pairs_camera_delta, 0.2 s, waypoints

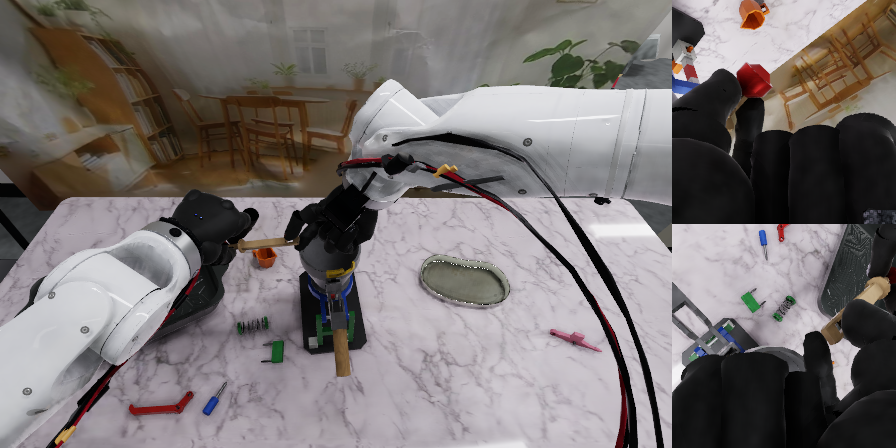R -62 23 554, -94 32 13, -27 -47 -84, 22, tips -16 -132 185, -1 -165 193, -24 -135 99, -2 -129 88, 10 -129 84. L -160 37 583, 25 50 83, 3 -86 51, 7, tips -5 149 192, 4 155 179, -23 135 90, -9 132 79, 7 126 76. Camera 705, 1 -68 -73

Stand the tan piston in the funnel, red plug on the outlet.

R: position x=-5 y=+1 z=+0 rotation rx=-0.6 ry=-0.4 rz=-0.3 grip=-12 thumb thumb_x=+4 thumb_y=-4 thumb_z=-2 index index_x=+3 index_y=+6 index_z=-4 ring ring_x=+0 ring_y=+0 ring_z=+0 | L: position x=+0 y=+0 z=+0 grip=-7 thumb thumb_x=+0 thumb_y=+0 thumb_z=+0 index index_x=+0 index_y=+0 index_z=+0
